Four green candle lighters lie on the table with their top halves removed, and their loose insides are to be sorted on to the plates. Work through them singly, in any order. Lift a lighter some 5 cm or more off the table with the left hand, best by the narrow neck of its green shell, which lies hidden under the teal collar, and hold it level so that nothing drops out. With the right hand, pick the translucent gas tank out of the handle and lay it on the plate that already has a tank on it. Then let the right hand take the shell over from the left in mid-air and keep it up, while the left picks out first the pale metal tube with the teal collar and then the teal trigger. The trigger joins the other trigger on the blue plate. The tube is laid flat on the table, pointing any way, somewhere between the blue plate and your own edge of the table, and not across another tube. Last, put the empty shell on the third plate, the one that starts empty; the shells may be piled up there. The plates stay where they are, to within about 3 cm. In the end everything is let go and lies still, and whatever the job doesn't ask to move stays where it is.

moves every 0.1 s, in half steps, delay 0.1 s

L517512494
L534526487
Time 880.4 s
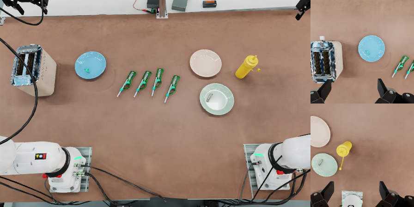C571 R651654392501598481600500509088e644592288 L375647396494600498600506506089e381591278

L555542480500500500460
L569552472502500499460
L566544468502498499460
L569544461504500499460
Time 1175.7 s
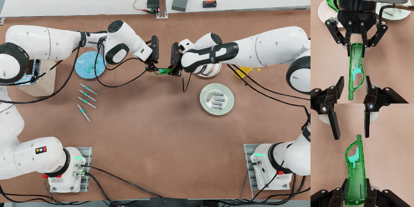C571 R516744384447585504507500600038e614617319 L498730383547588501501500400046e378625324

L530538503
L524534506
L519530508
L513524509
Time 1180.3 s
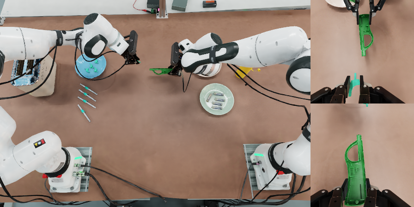C571 R516744384447585504507500600038e614617319 L467730393545589498492502400022e358626321

L445492494494522493490
L433494497494524491490
L450492499494518491490
L445490504493518489490e459518492
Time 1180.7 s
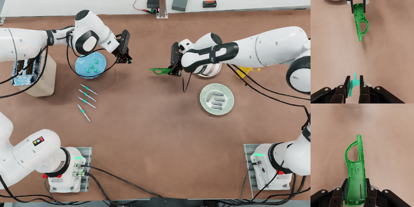C571 R516744384447585504507500600038e614617319 L458731394544590494484501401022e352626319

L442492507493520489490
L432492509496524491490
L453490508496518491490
R509498502 L449490511495518489490
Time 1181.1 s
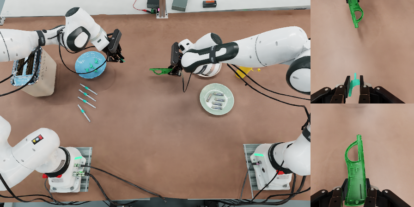C571 R516744384447585504507500600038e615617319 L446732395543590490477501403022e347627317

R519494501 L447492510495520489490
R528492503 L435494513493524489490
R527492499 L453492510495518489490
R539490498499490498490 L449494511495518489490
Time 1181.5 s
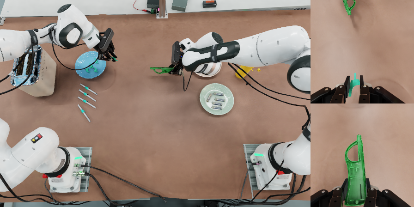C571 R517743386447585504509500600038e616617320 L435732398542590486469500405022e343629316

R548488496499482498490 L447498510495520487490
R561484496499476498490 L433500511495524489490
R552482495501480498490 L451498511495518489490
R562476498501478496490 L446504514495518489490
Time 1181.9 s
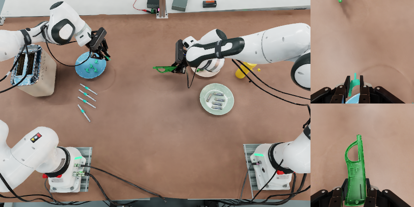C571 R522743388446584501503501600038e619617321 L425733399541589482462499408022e339632315

R568474499501472496490 L442510515495520489490
R579472500501466496490 L430514516496524491490
R564476500501474496490 L448510514497518490490
R570476507501472496490 L444514517497518490490
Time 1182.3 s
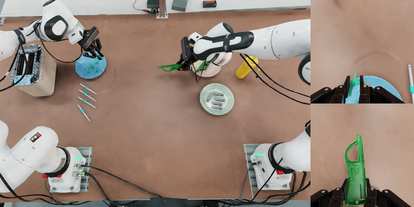C571 R530741390447585495492500600038e624615321 L414735402541589478455499411022e336635315

R570476509501470496490 L440518516498520492490
R578476513501464498490 L426524517498524492490
R561478511501472498490 L444520515498520492490
R567480518501470498490 L444526517498520492490
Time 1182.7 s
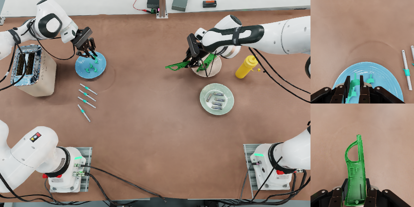C571 R540739393449585489479500598038e629614322 L404737404540588475448499414022e335638315

R571482519501468498490 L442534515498522492490
R576484522499464496490 L434540517498524494490
R586488529499462496490 L437548519498520494490
R590492536499460498490 L443552521497516495490
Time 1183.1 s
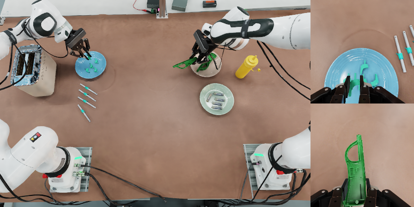C571 R550737397452586482465499594038e634615323 L393741405538588472442499419022e333642316

R582498537499462498490 L455552518497512495490
R578508539500460500490 L469552514497510495490
R577516540500460500490 L478552512498510494490
R572518537500460500490 L486548508498508494490
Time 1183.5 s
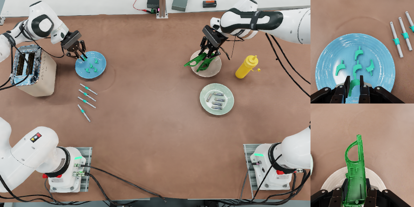C571 R564736403457587475448499586038e638617326 L385748407538588470439499421022e333647318

R570530540498460499490 L493542506499508496490e513530519
R570538540498460499490 L499538504499506496490e513526517
R550534532498468501490 L503530505499506496490
R536544526498478501490 L506518507499506496490
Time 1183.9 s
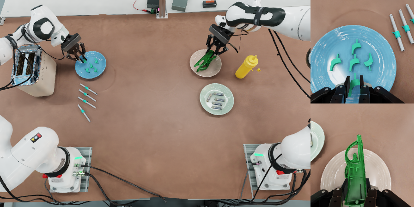C571 R576740408463587468434500575038e641624331 L382754407538587469439499421022e333650319

R527550518498486501490 L508510508501506496490
R517548508500490500490 L508508506501506496514
R511542503499492498490 L507506504500506494512
R504524501499492498490 L507506504500506494512
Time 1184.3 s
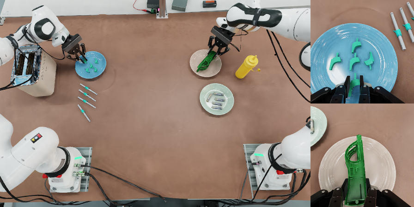C571 R580747411464587465430500572038e642631335 L382755408538587469438498421024e333651320

R501510502500494500490 L507506504499504496508
R499500502502494499514 L507482502
R500496500502494499514 L506454498
R499496498501494498514 L503422497
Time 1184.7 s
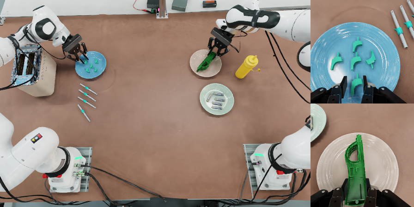C571 R581750412464586465430500571039e642633336 L383756409538587469437500422034e334652321

R499498496501494498512 L500398494
R499498496 L497398490
R499478496 L492392486
R501456496 L491392482
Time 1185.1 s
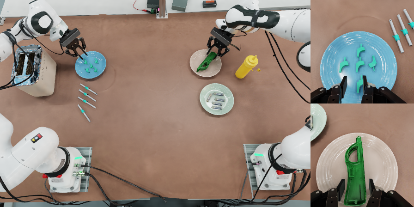C571 R580750412465587465429499570051e641632336 L384744411539587469436501423034e335648320

R505434497 L493420481
R507422496 L493448481
R507422494 L495472481
R504434491 L499486480
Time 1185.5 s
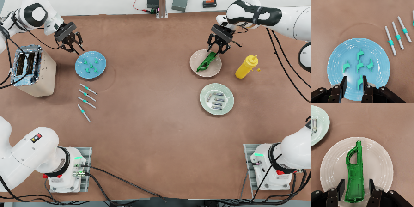C571 R580743413466587465427499569051e641630335 L383735411538587469435501424034e335644319

R501448489 L499488480
R501460487496504501500 L497488482
R499468488494506502500 L498490484
R499470488494506502500 L499490488
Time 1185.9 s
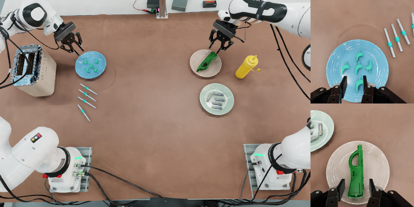C571 R581735413467588465426499567051e640627333 L383734409539586468437500423034e335643318

R497470488494506502500 L500494492
R497468490496506501500 L499496498
R496466491497508503500
R496468491497508503500 L501502504
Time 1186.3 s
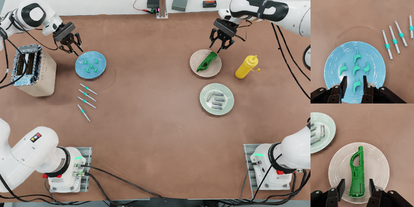C571 R581733413468588465426500567051e640626332 L383733408538586467437499423034e334642317

R495474489495508503500 L501504504
R495480487495506503500 L501504504
R495486487495506503500 L501504504
R495488489495508503500 L502504506
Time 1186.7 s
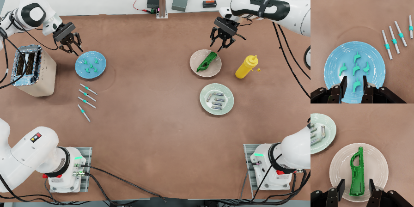C571 R581731413468588465426500567051e640625331 L383733408538587467437499423034e334641317

R495488489495508503500 L502504506
R495488489495506503500 L501504504
R497490490 L501504504
R498494492 L501504504
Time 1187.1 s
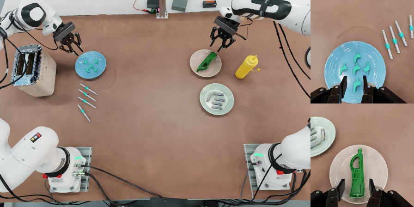C571 R581730412466587464428500569051e641625331 L383733408538587468437499423034e334641317

R498498494 L501504502
R498502494
R501502496
hold
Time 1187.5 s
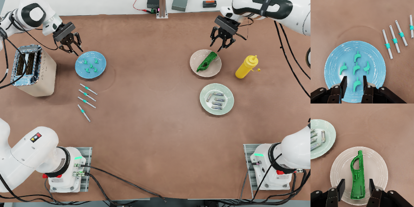C571 R581729411465586464428500569051e641624331 L383733408538587468437499422034e334641317

hold
hold
R501502504
R501502504
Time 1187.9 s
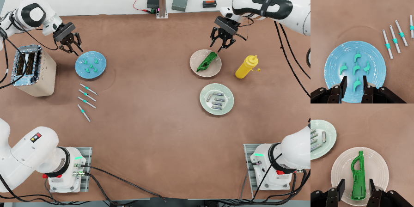C571 R581729411466586463428501569051e641624331 L383734408538587468437499422034e334641317

R501502504
R499502504
hold
hold
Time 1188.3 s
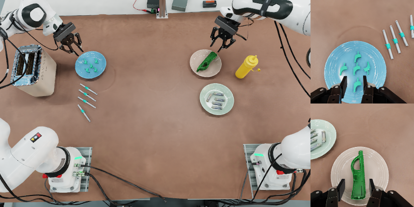C571 R581729411465587464428500569051e641624331 L383734408538586468437499422034e334642317

hold
hold
hold
hold
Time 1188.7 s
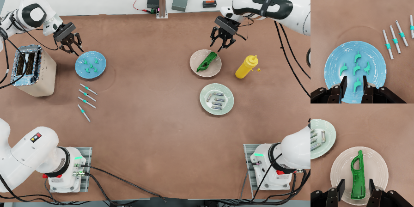C571 R581729411465587464428500569051e641624331 L383734408538586468437499422034e334642317

hold
hold
hold
hold
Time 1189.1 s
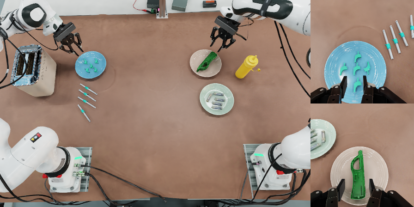C571 R581729411465587464428500569051e641624331 L383734408538587468437499422034e334642317

done
